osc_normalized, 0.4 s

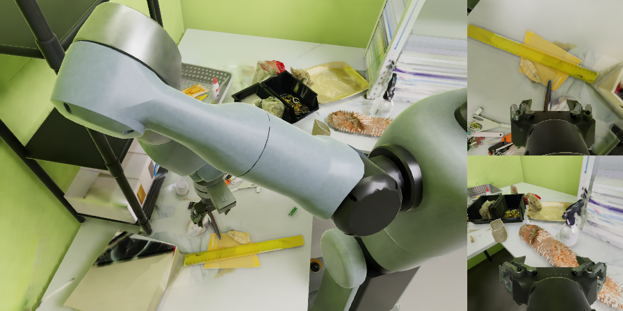R 300 -321 128, 78 24 -57, 27 -96 -4, 103. L 212 387 59, 1 0 -100, -24 97 0, 75. Camera -179 441 875, 58 -17 -80, -28 -96 0

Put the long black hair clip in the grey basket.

[0.000, 0.000, 0.000, 0.000, 0.000, 0.000, -1.00, -0.012, 0.002, -0.007, 0.001, 0.000, -0.005, -0.48]
